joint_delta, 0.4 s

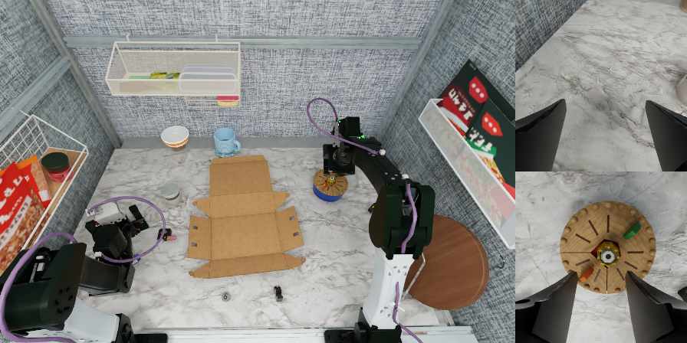R joints 0 121 104 -41 2 2, 511 -309 117, 54 -4 -84, -5 -100 1, 52. L joints 7 91 10 72 -17 -5, 346 399 92, 90 41 -14, 42 -91 4, 85. Camera -76 -17 806, 65 -2 -76, -2 -100 1

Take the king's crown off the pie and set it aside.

R494549592425498506499
